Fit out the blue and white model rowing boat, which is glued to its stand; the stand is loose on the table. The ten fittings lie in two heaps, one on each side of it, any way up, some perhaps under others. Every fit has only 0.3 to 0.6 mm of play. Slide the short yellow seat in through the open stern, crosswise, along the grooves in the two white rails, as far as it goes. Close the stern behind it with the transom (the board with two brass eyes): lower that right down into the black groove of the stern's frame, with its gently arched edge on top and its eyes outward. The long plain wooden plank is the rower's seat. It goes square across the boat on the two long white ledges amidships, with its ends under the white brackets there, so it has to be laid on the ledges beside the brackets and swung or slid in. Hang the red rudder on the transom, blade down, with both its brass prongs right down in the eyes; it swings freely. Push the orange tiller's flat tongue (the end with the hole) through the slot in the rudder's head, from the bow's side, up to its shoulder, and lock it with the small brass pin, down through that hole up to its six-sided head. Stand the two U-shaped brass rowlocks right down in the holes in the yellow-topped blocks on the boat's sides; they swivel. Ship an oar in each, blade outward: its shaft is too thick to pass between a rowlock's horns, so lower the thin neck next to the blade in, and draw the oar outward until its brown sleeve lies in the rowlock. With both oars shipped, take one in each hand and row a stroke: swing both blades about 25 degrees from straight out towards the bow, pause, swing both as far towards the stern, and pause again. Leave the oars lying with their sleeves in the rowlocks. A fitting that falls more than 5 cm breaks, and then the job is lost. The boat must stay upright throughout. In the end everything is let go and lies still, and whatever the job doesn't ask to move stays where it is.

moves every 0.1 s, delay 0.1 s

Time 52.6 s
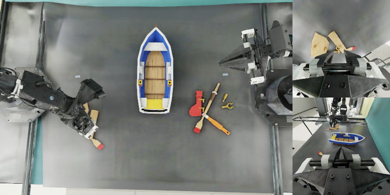C580 R547661306407534489487498599002 L438697261509596473576476440036

L501506499
L501505499
L500505499
L500505498
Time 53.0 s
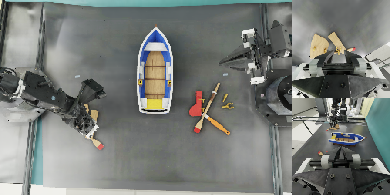C580 R547661306407534489487498599002 L438698261509596473576476440036

L500506498
L499506498
L499505498
L499505497
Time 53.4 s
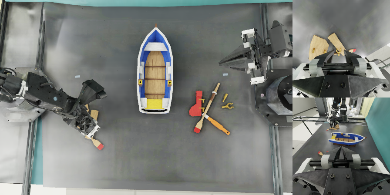C580 R547661306407534489487498599002 L439700261509596473577476440036

L500503498
L499501498
L498500498
L498500498
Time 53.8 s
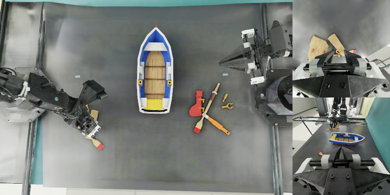C580 R547661306407534489487498599002 L439701261509596473577476441036

L499500498
hold
L499500498
L499500499
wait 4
L501500500500500499464
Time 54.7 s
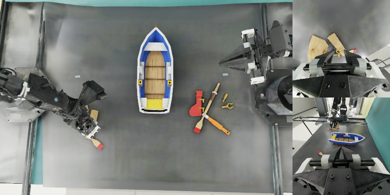C580 R547661306407534489487498599002 L438701261509596473576476440036

L501500500500500499464
L501499500500500500478
L500499500500500500482
L500499500500500500482
